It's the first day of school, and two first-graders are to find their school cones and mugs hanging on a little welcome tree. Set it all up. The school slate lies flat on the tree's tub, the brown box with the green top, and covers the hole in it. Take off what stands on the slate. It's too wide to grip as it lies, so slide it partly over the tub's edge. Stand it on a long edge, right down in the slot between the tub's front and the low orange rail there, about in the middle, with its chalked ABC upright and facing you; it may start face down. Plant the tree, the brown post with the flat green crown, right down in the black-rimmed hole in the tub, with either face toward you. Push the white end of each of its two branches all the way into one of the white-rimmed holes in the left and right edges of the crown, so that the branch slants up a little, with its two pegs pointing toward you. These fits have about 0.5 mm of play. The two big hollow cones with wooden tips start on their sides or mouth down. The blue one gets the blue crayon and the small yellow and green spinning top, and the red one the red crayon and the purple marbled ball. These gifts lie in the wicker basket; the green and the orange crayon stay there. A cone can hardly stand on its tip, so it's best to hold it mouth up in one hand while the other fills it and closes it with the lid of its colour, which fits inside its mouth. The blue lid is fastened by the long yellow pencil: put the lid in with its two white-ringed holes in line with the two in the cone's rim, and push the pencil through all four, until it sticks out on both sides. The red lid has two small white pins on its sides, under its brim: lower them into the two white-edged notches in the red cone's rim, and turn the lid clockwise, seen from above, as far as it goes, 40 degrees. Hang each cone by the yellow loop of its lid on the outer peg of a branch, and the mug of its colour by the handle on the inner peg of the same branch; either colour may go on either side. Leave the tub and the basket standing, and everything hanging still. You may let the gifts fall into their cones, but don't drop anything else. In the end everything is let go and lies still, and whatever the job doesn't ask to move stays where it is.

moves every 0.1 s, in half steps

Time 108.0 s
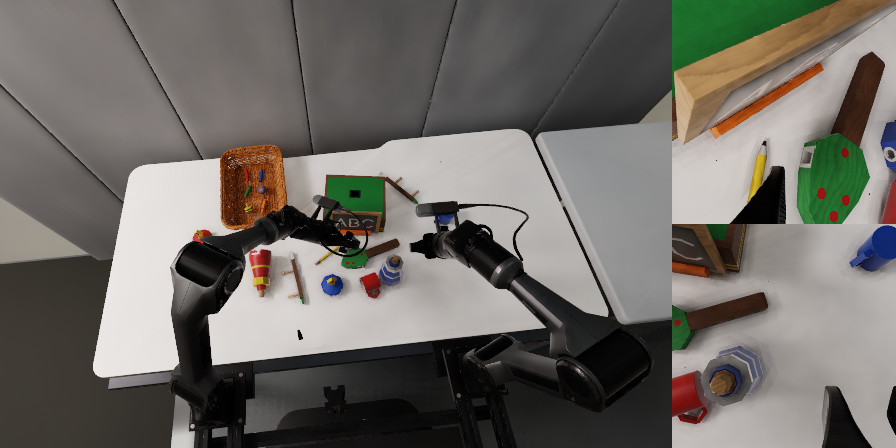C562 R552701342503590542599493507028 L504727358560578519570461440077

L525546462564570535500
L523548464560568535500
L518542469544554529500
L514536475532542522500
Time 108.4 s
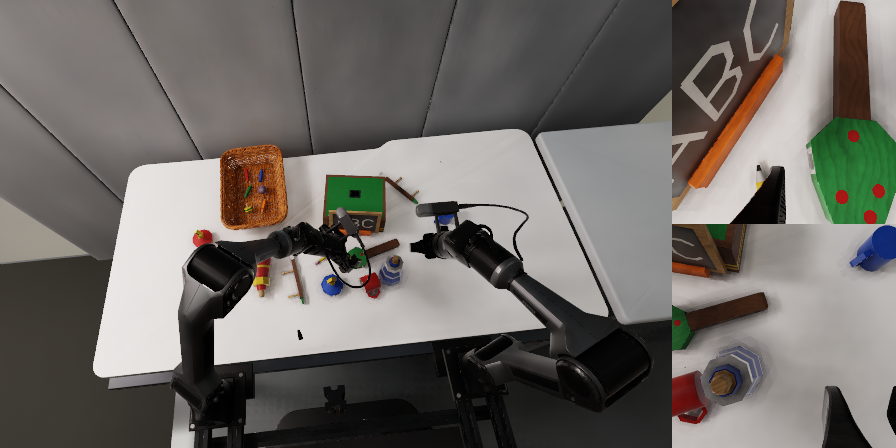C562 R552701342503590542599493507028 L507734354553581524547495412077

L507522481517524513500
L503512486508514507500
L503506488
L503504490
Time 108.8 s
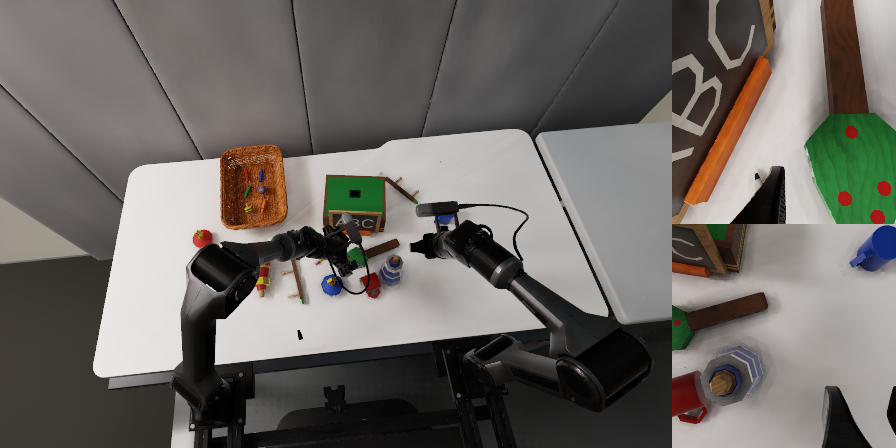C562 R552701342503590542599493507028 L507736353552582525540503408077

L503504490
L503504490
L503504490
L503502490
L502500494
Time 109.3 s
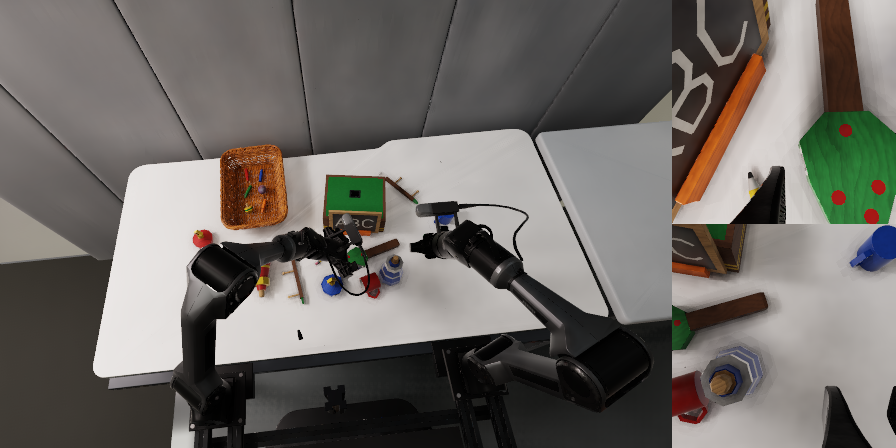C562 R552701342503590542599493507028 L507736352552582524539502408077

hold
hold
hold
L506508504
L514518507
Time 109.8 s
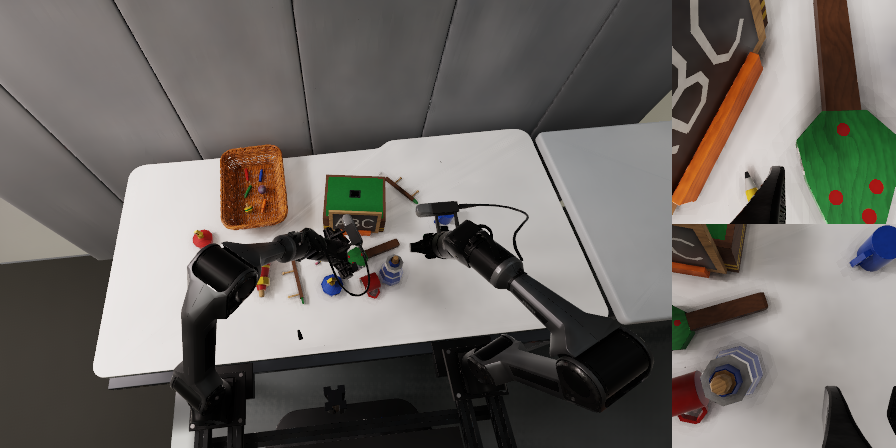C562 R552701342503590542599493507028 L508737351552582523539501408077

L521528510
L529532516
L527528520
L525526518
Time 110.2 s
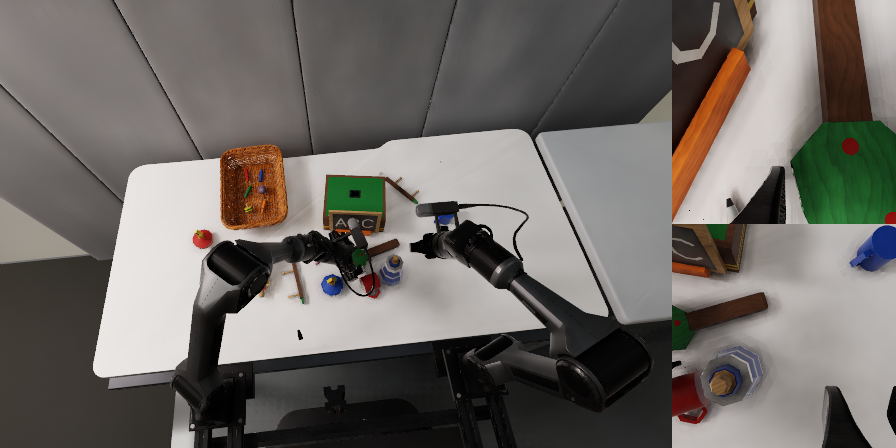C562 R552701342503590542599493507028 L511743352551583522539501408077

L519516515
L515508513
L509500513
L507498511
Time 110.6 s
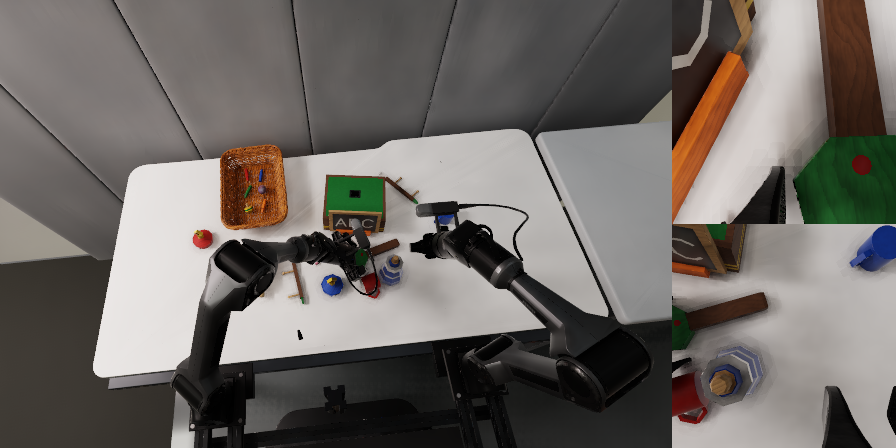C562 R552701342503590542599493507028 L513746353552583522539501408077

L505498508
L503498508
L503498508
L503498508
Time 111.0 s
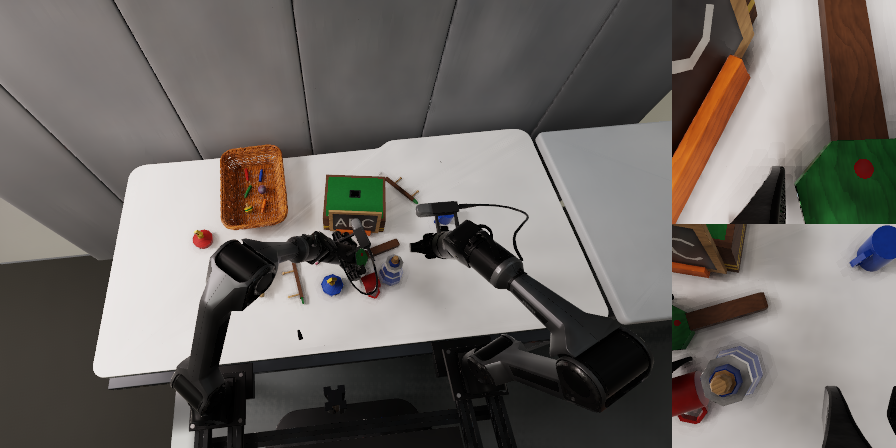C562 R552701342503590542599493507028 L513745353552582523539501408077

L502498506502498500471
L502498504502498500471
L500498502500498500485
L500498502500500500488
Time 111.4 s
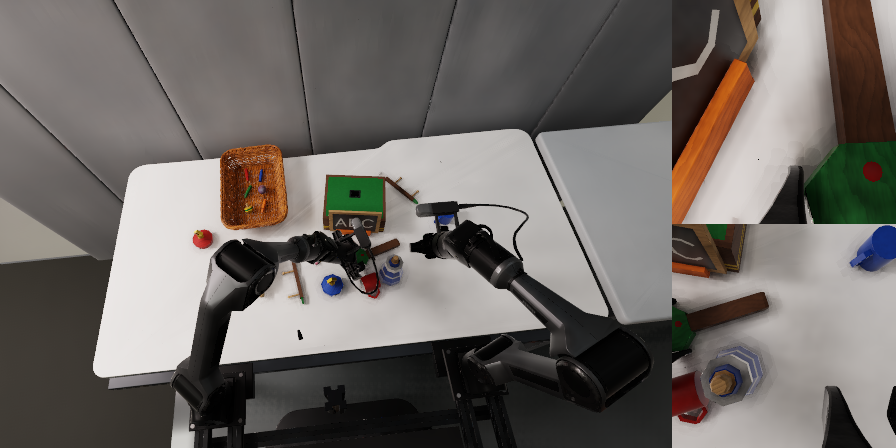C562 R552701342503590542599493507028 L513745354552582524539502408061

L500498502500500500488
L500498502500500500488
hold
hold
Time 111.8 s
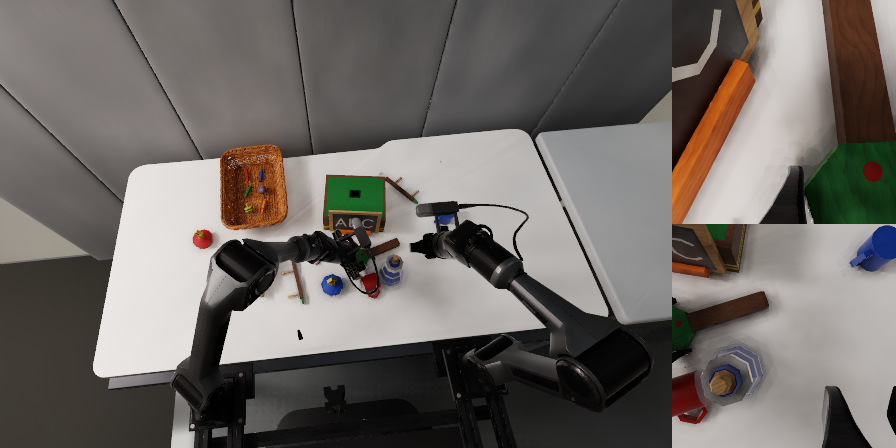C562 R552701342503590542599493507028 L513745354552582524540502408061

hold
hold
R501494510516496499500 L500486500
R503490518530492498500 L500472500
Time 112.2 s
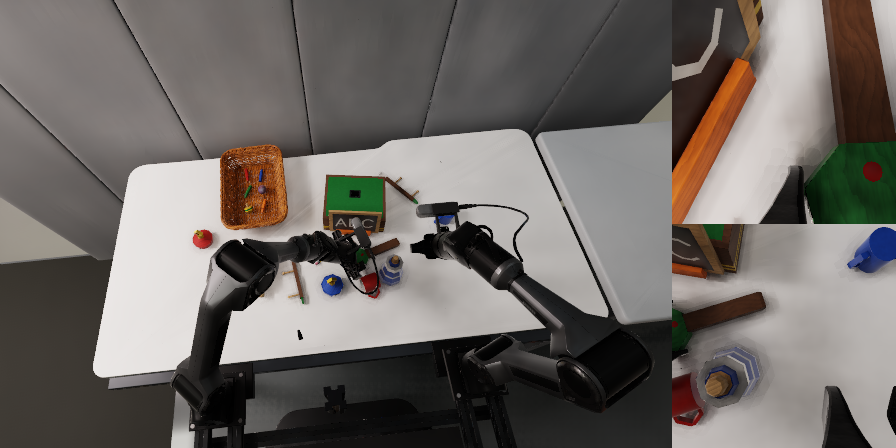C562 R553702342504589545599491508028 L513745354551583524540501408061

R510476533552492504500 L504444504508506501490
R513460543569490511500 L509418509514512499490
R514456533571488519500 L519392515530530502490
R512456521566486525500 L525376518542542507490
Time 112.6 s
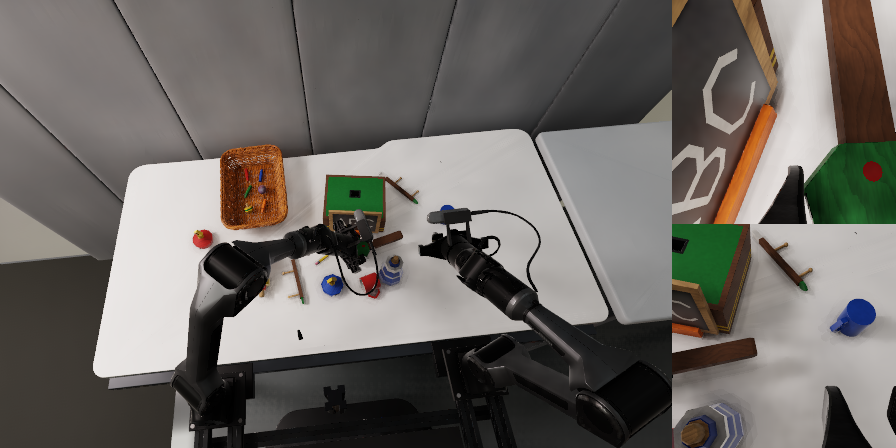C562 R557698348498569573599493510028 L514733357552581528531512406061

R508466505548488524500 L528372524553556516490
R500476496535490521500 L528374530562564523490
R496482496519494513500 L523386536566566531490
R494488498509496509500 L519396542568564535490
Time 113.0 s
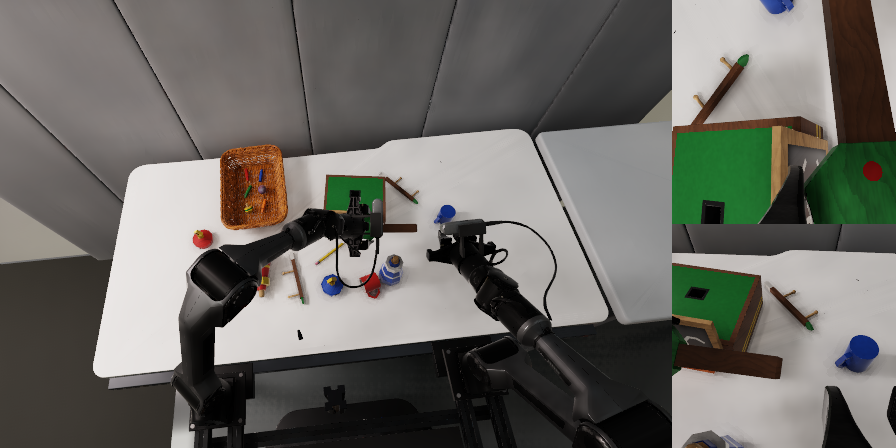C562 R558696348489554583599500514028 L519714363554577536494545411061

R496488500506498504500 L512408549569562543490
R496490500 L508416553571558547490
R496492500 L504422560570554555490
R496492500 L499430566568550559490
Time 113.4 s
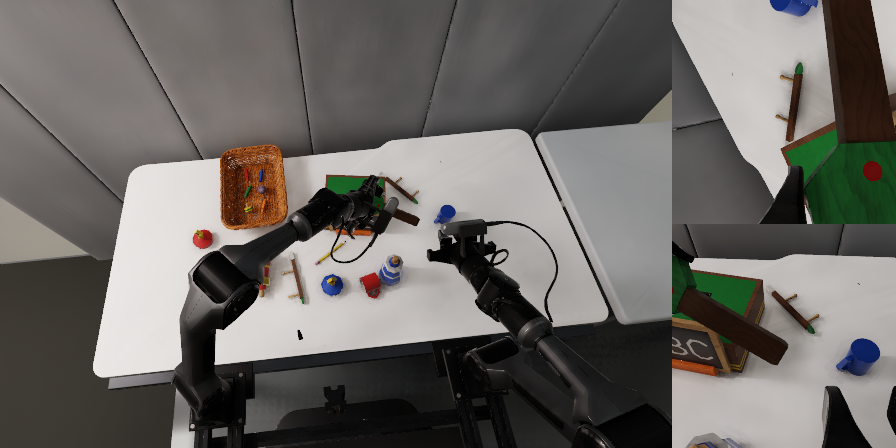C562 R558695348488553584599501514028 L521700373548573549454568443061

R496494500 L491442570565544565490
R498496500 L485448573565538571490
L479456573563532575490
L474458574562528579490
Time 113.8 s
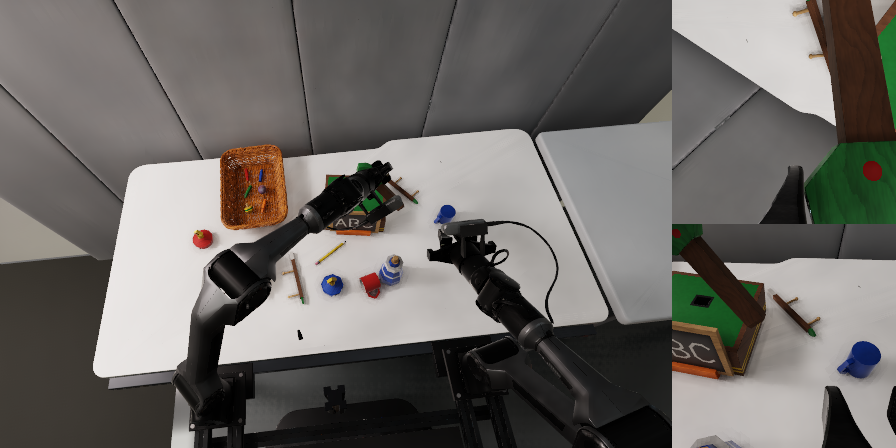C562 R558695348487552584599501514028 L518692386533568566420557480061

L465474570556524582490
L459488563550520586490
L456512549536516579490
L459528535527512570490
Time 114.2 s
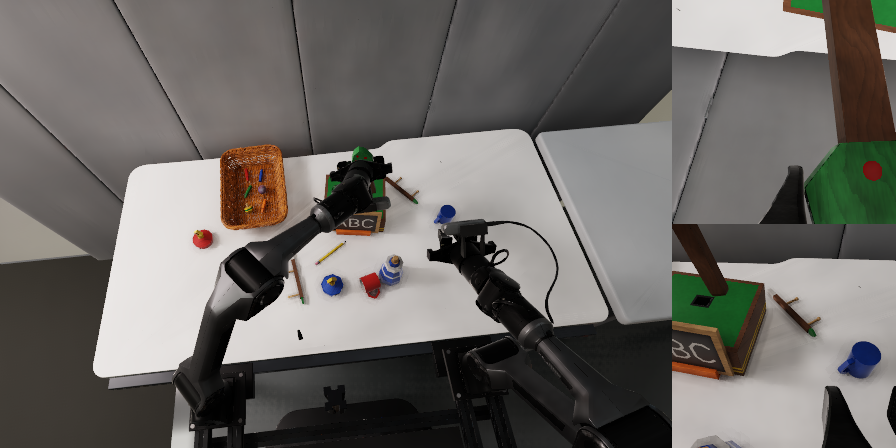C562 R558695348487552584599501514028 L512691397513559579402520501061

L470532520515508547490
L479532508508506531490
L488522501503504516490
L492514499501502510490
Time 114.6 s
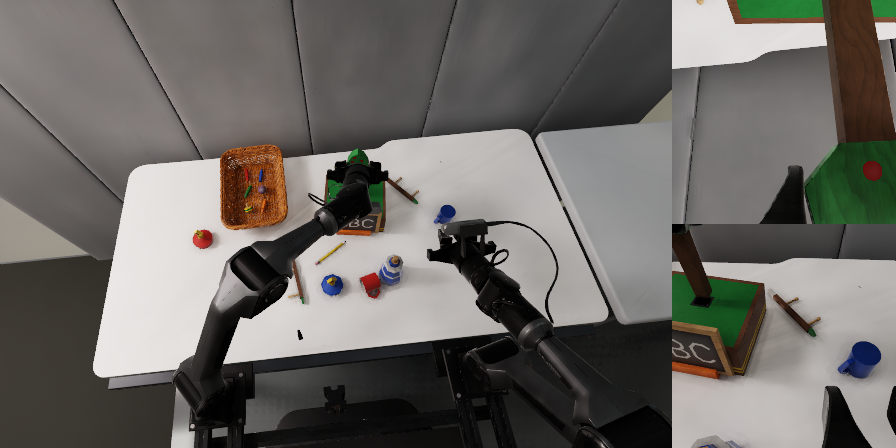C562 R558695348487552584599501514028 L509695398506557582400504505061

L496506500
L496504500
L496504498
L496504498
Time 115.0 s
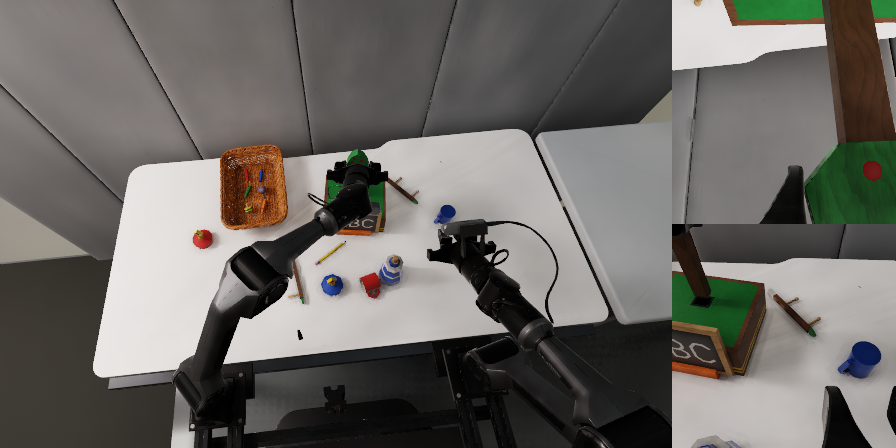C562 R558695348487552584599501514028 L509695398506557582400503506061

hold
hold
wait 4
L500500500
L498504500502498502490
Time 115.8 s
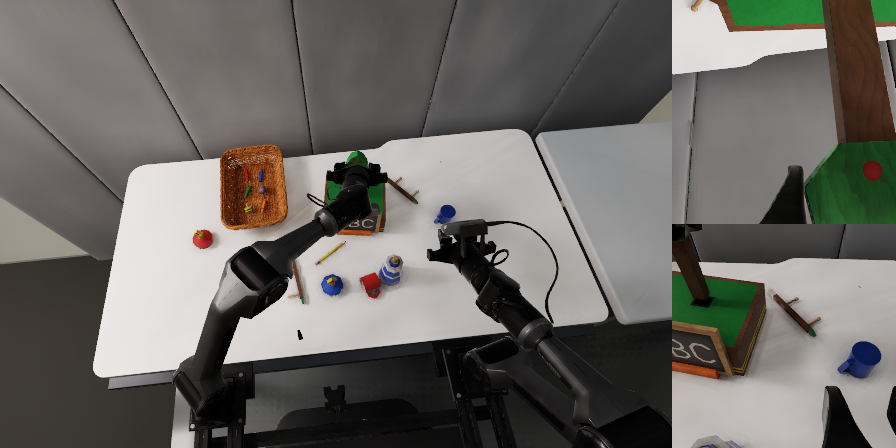C562 R558695348487552584599501514028 L508696398505557582400501506061

L496506500
L498508500502498504490
L500510500
L500512498
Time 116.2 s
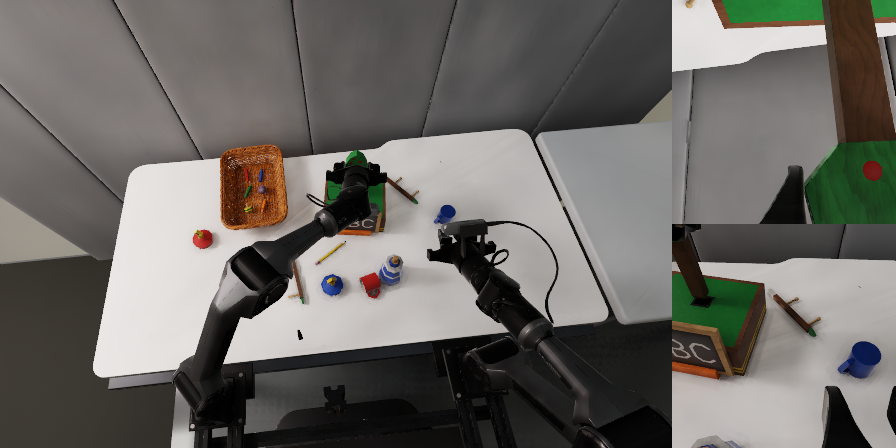C562 R558695348487552584599501514028 L508696399505556583400501505061

L502512498
L502512498
L502510498
L502510498
L502510498
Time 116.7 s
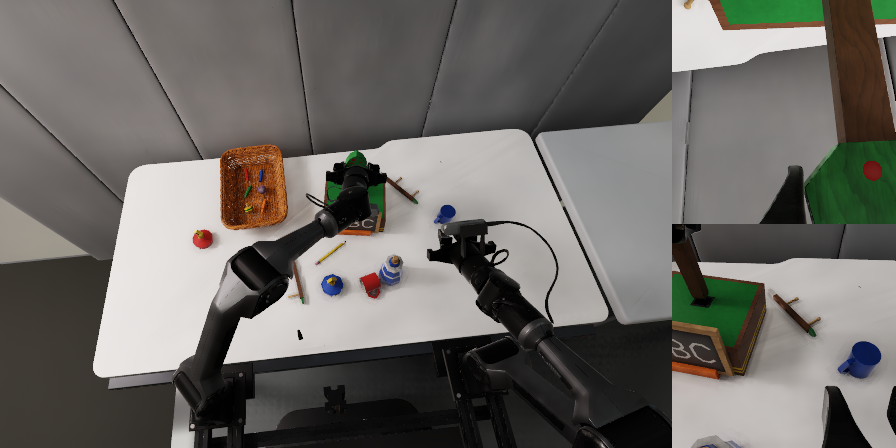C562 R558695348487552584599501514028 L508697399504556583400500505061

L502508498
L502504498
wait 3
L498502500
L498504500
L498508500
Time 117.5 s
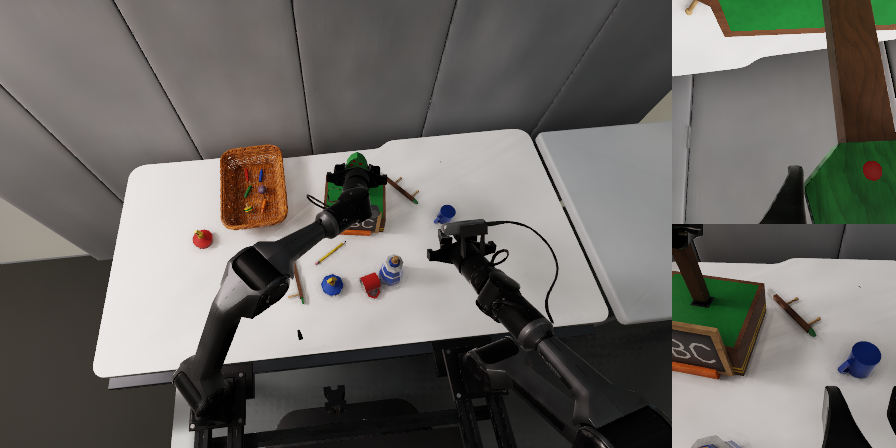C562 R558695348487552584599501514028 L508698398504556583400500505061

L498510500498498502490
L498514500
L500514500
L500514500
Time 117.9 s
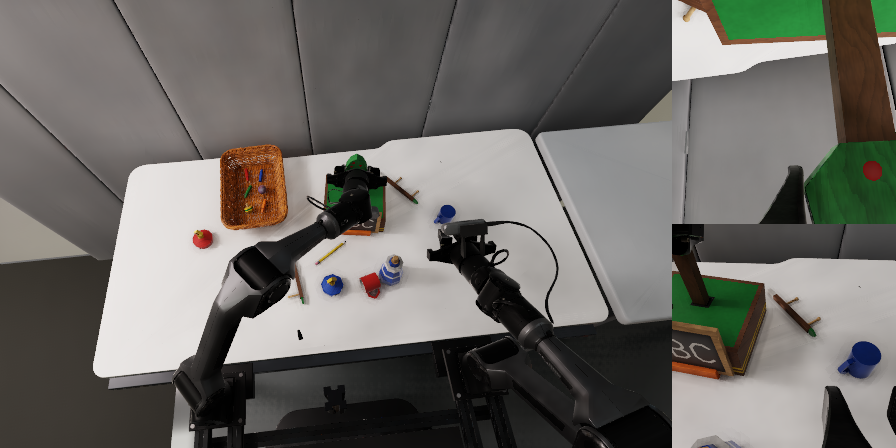C562 R558695348487552584599501514028 L508700398503557582400499505061

L500520502
L500520500
L500522500
L498526500
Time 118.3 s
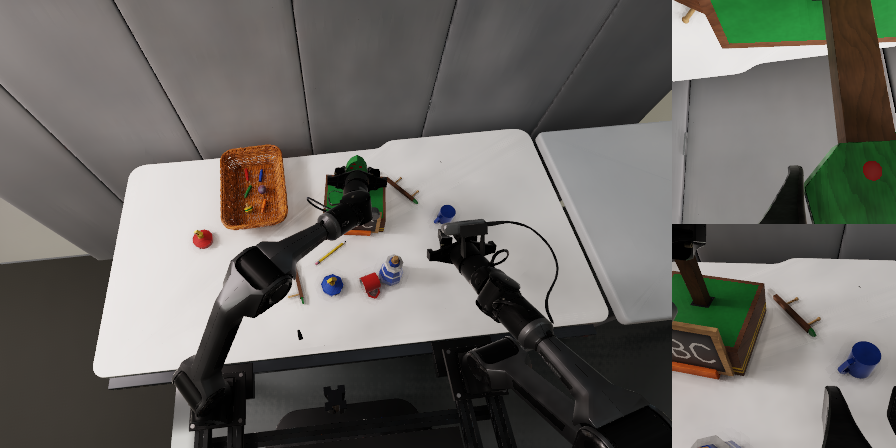C562 R558695348487552584599501514028 L508701398503556583400499504061

L498528500
L498530500
L498532502
L496536502
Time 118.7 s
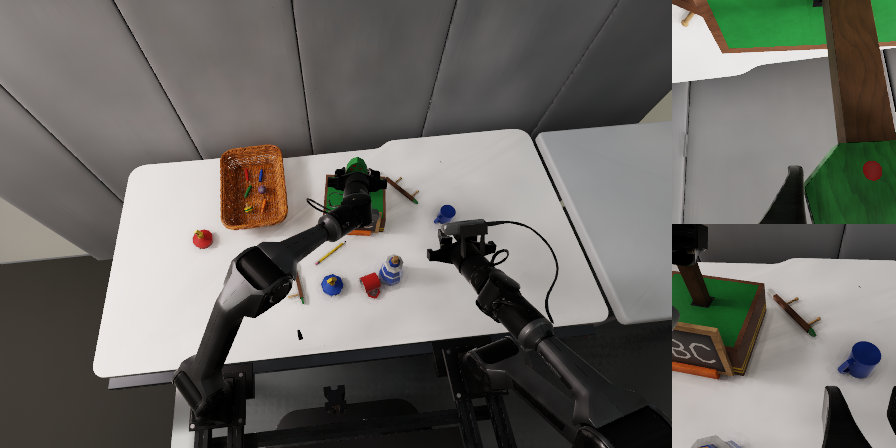C562 R558695348487552584599501514028 L508702398503555583400499504061

L496534502
L496540504
L496546504
L500500500500500500490
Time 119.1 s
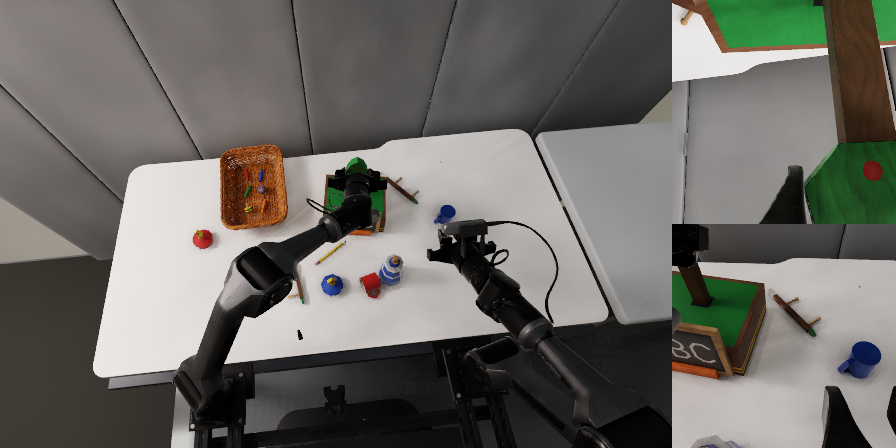C562 R558695348487552584599501514028 L508702398503554584400499504061

hold
L500504500
L502506500
L502508500498502500490
L502512502498506498490
L500516502498508498490
L498520502496508500490
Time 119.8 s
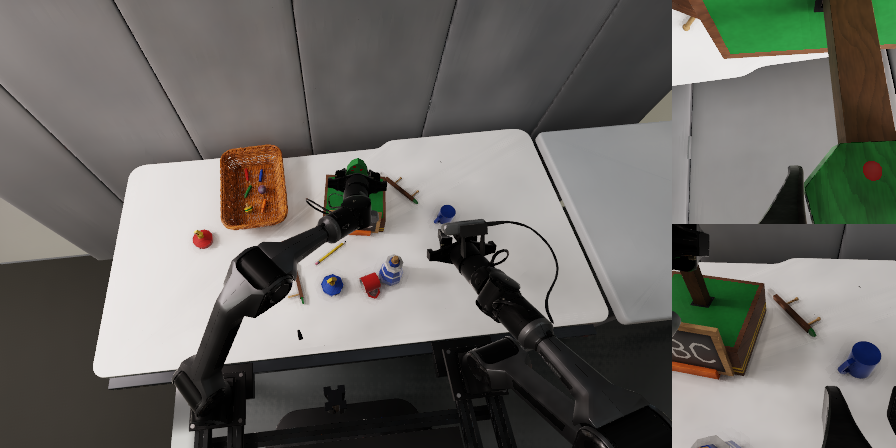C562 R558695348487552584599501514028 L509703398504555584400498506061

L498516502496504498490
L496514502496498498490
L496518502496492498490
L496520502496488498490
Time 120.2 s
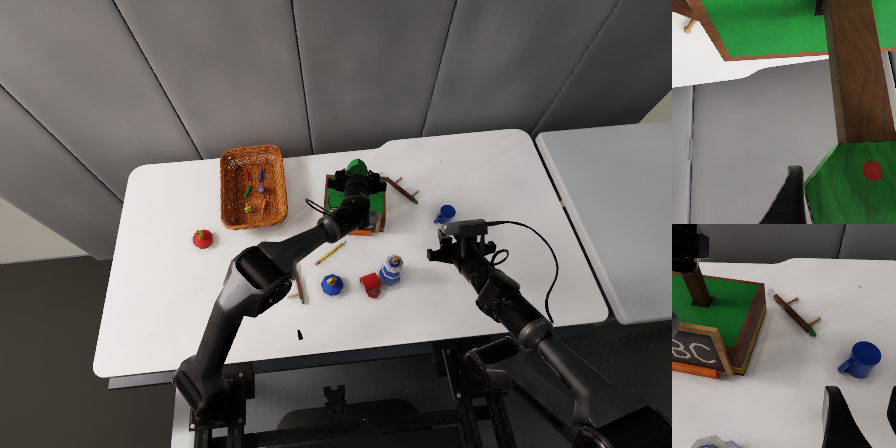C562 R558695348487552584599501514028 L509704398504555583400498506061

L498522502496490498490
L498518502498494498490
L498518502498502498490
L498522500498506496490
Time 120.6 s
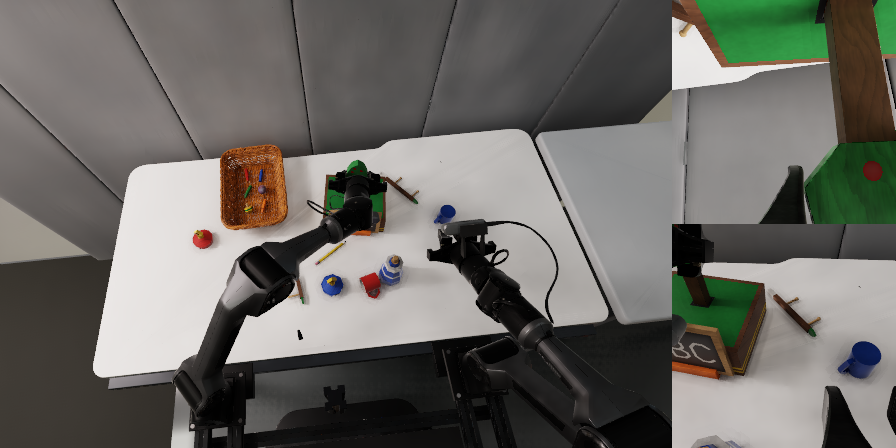C562 R558695348487552584599501514028 L509705398503555584400498505061

L498526500498508498490
L496528502496508498490
L496528502496502498490
L498530502496498498490
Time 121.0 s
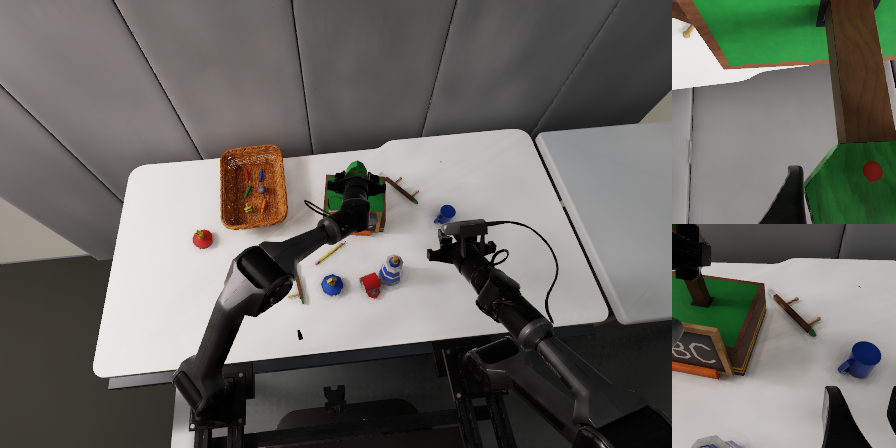C562 R558695348487552584599501514028 L508706398505554584400499506061

L498532502
L498534502496496500490
L498528500
L498520500
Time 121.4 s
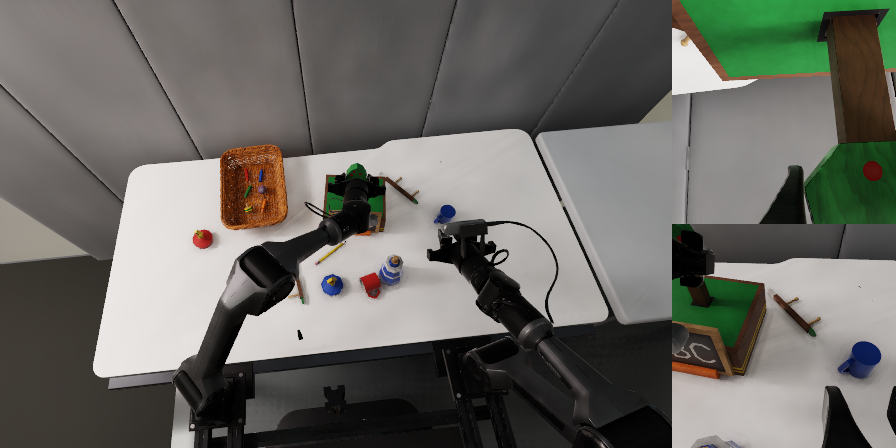C562 R558695348487552584599501514028 L508709398504555584400499505061

L500516500
L500516500
L500516500
L500514500
L500514500
L500512500
L500512500496500500523
L500512500496500500523
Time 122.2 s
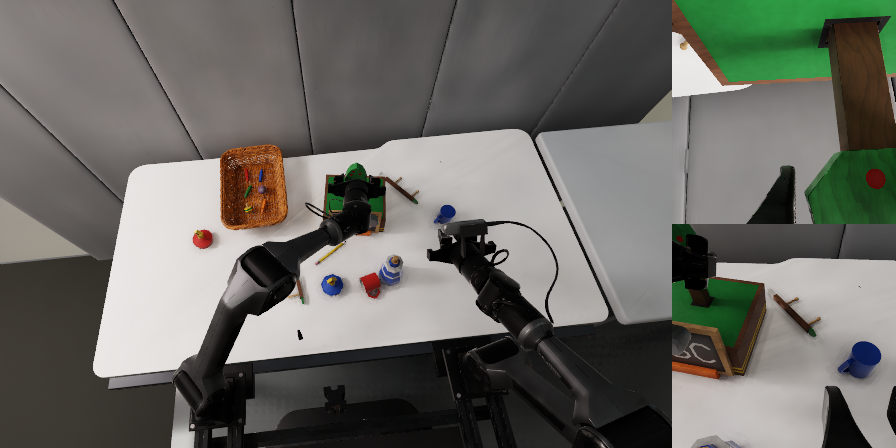C562 R558695348487552584599501514028 L509711398503556583400499505074

L498508500498500500515
L498488504
L498482504
L498482504
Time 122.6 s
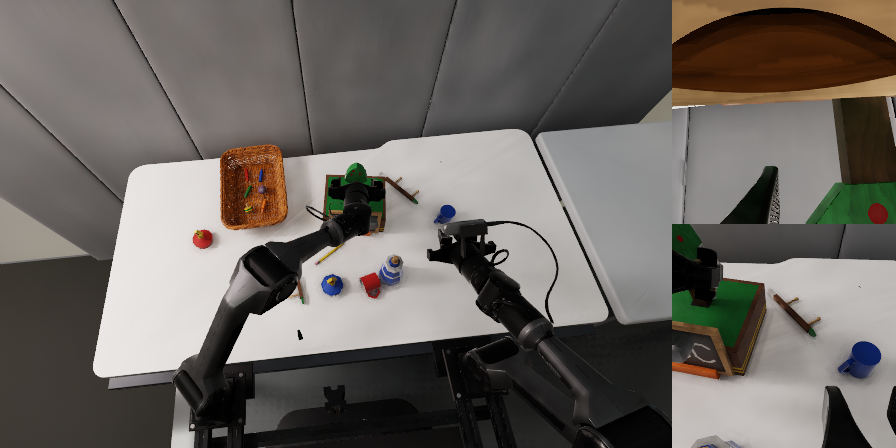C562 R558695348487552584599501514029 L508713398503557582400499504082

L498484504
R500500504 L498486502
R500498506498500498500 L498490500
R498496530493500487500 L499488488
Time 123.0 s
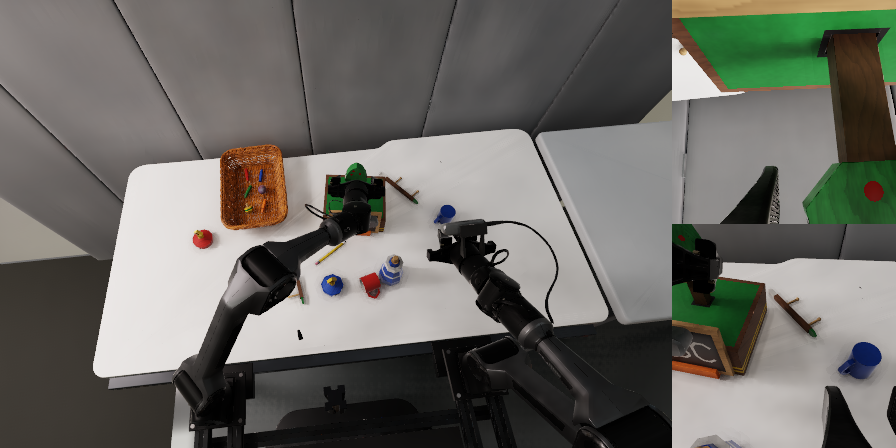C562 R557694348487552584599500515029 L508711398503556583400499504082

R498492556488502479500 L500486478
R497500590474502466500 L501480462
R492514612463500457500 L504476450
R485540621451494458500 L504478450
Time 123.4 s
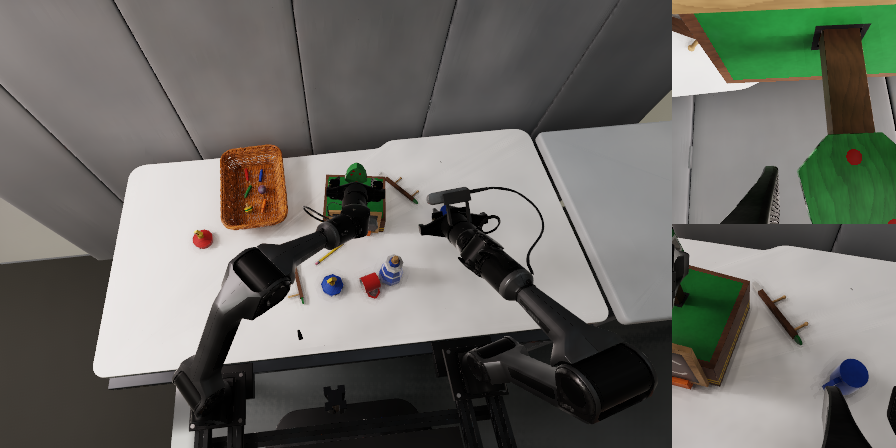C562 R556694364497565576598485516029 L508707393504556583400500505082

R481564621445490462500 L501482458
R479582617444484472500 L500492474
R482594611443482480500 L499500486
R482602605447476490500 L501504492
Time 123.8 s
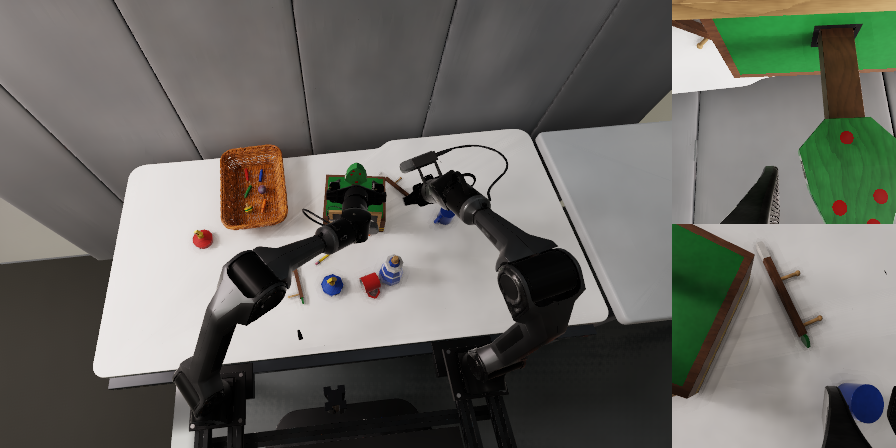C562 R551707384503585553592478531029 L508704390505556583400500505082

R481606599448472500500 L501504492
R479604591455466511500 L501504492
R478602585461462517500 L501504492
R476592574470458524500 L500504496
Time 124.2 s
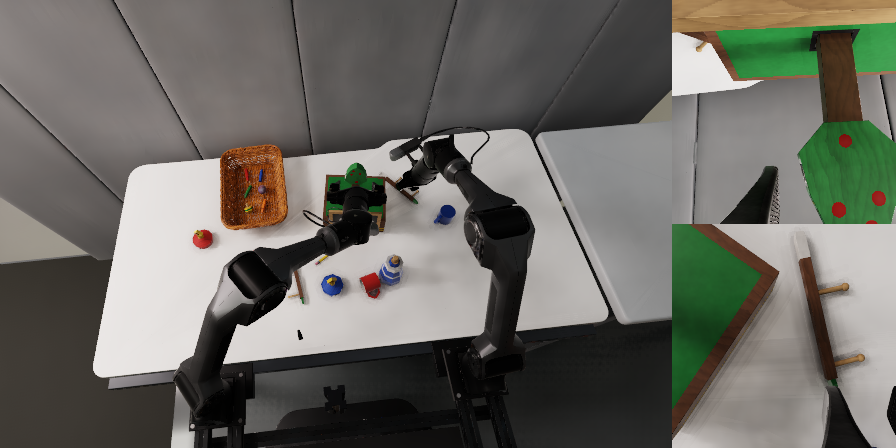C562 R548724401490594531585492552029 L508705389504556583400499505082

R475582564476456528500
R481560543484462527500
R484542527488470523500
R489522511493482514500
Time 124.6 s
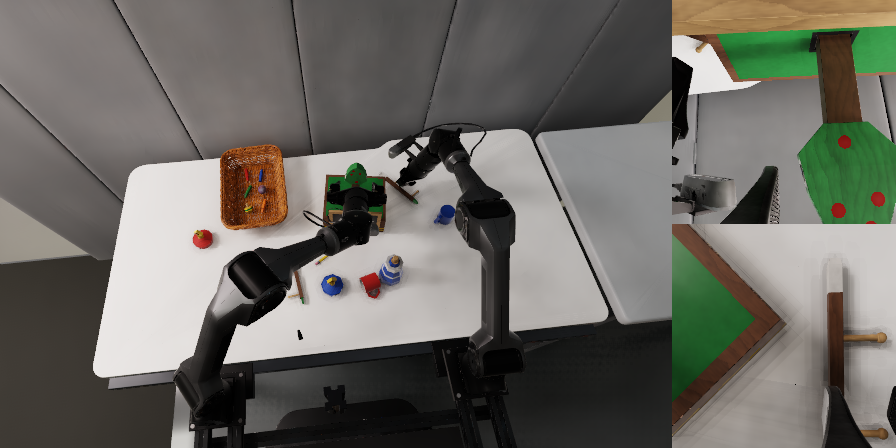C562 R545734409471594520574508567029 L508705389503556583400499505082

R494510502496490506500
R498504496496496502500
R500502494
R500502494
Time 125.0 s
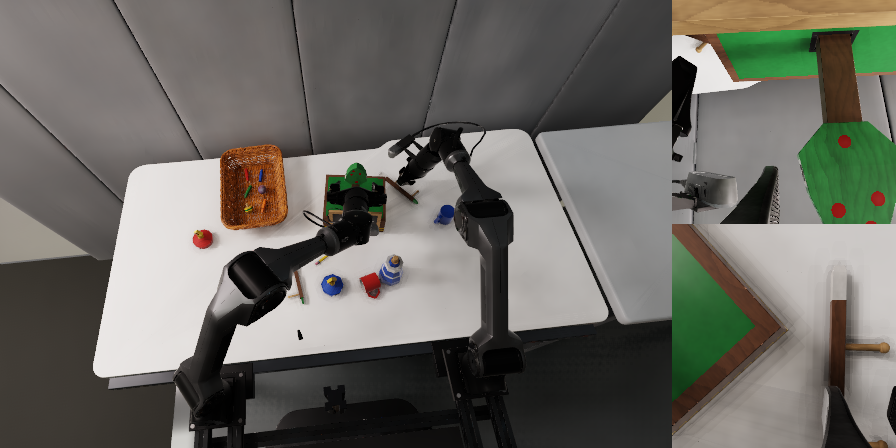C562 R544734410470593519572509569029 L508705389503556583400499505082

R500504494
R500502496
hold
hold
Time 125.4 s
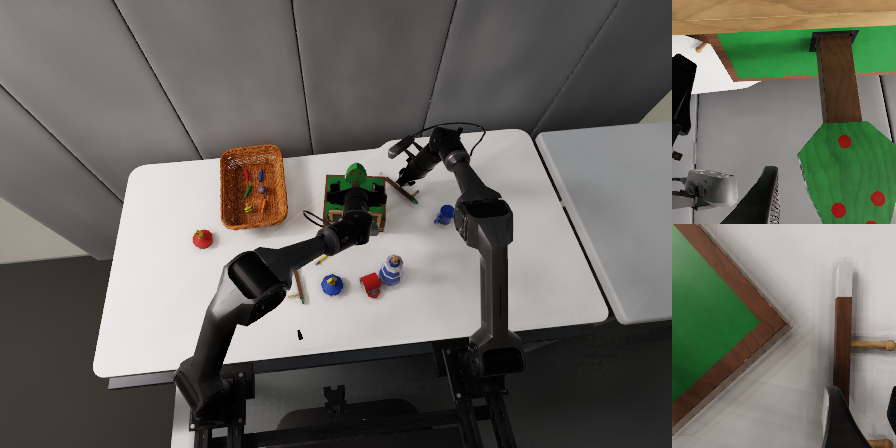C562 R544735409469593518571510569029 L508705389503556583400499505082

hold
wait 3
R498512502
R494522504
R490536505
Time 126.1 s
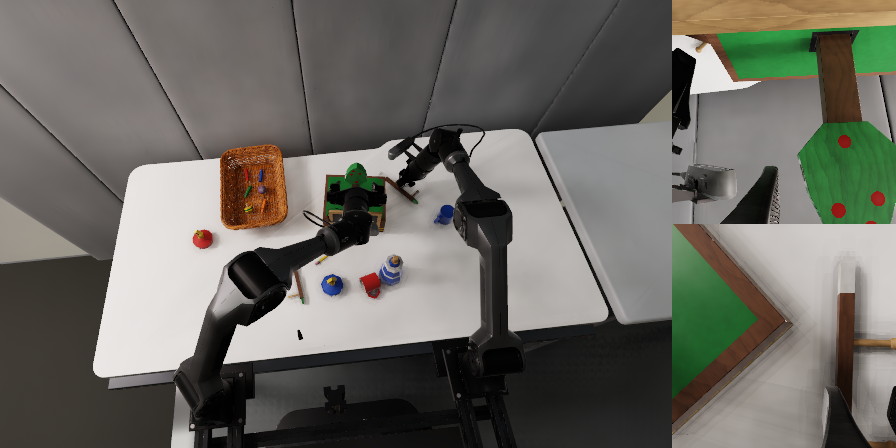C562 R544737408469594517571511569029 L508705389503556583400499505082

R485544507
R483542513
R483536515
R483524513
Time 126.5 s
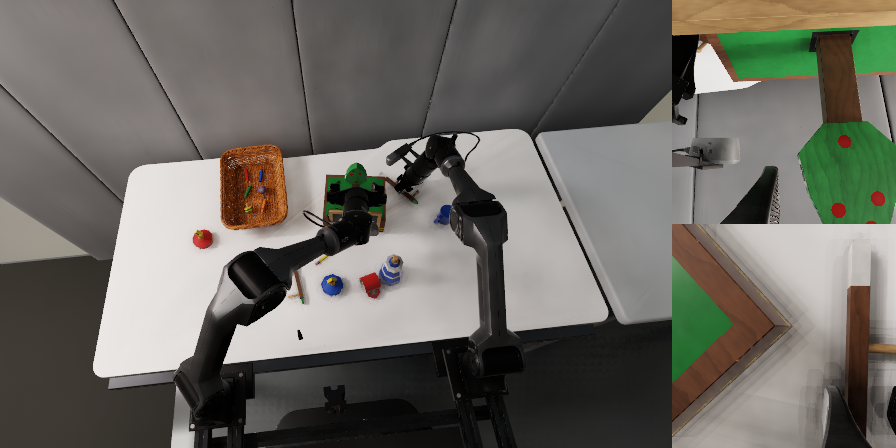C562 R544744409469594515572512569029 L508705389503556583400499505082

R483514511
R487506511
R489500509
R489498507
